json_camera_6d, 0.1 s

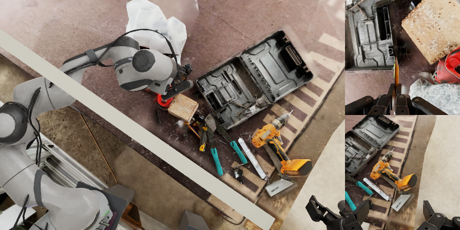R 453 260 837, 17 -29 94, 93 37 -5, 88. L 47 -158 1174, 39 1 92, -85 40 35, 7. Camera 1257, 0 -17 -99
{"right": {"position": [0.453, 0.260, 0.837], "rotation": [0.329, -0.883, -0.333, 0.929, 0.366, -0.051], "gripper": 0.088}, "left": {"position": [0.047, -0.158, 1.174], "rotation": [0.361, 0.918, -0.165, -0.849, 0.397, 0.350], "gripper": 0.007}}

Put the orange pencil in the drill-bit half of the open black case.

{"right": {"position": [0.453, 0.260, 0.837], "rotation": [0.329, -0.883, -0.333, 0.929, 0.366, -0.051], "gripper": 0.088}, "left": {"position": [0.098, -0.174, 1.191], "rotation": [0.140, 0.980, -0.143, -0.872, 0.191, 0.451], "gripper": 0.000}}
